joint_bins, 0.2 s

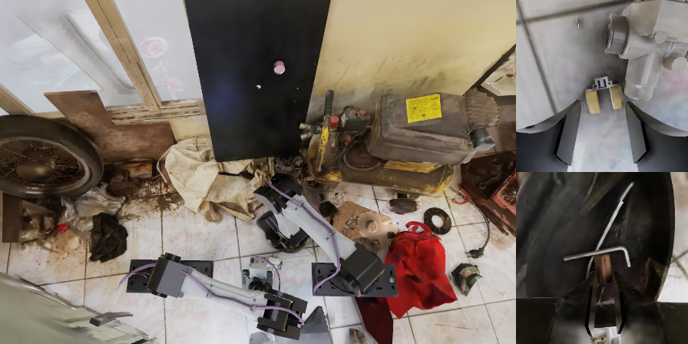R joints 41 196 72 41 28 72, 195 -128 40, 41 -28 -87, -55 -84 1, 19. L joints -106 199 84 21 -34 -106, 5 3 23, 56 -11 -82, -5 -99 9, 56. Camera -43 20 1324, 36 0 -93, 2 -100 1

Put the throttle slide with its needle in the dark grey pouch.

128 128 128 128 128 128 96 128 128 128 128 128 128 48
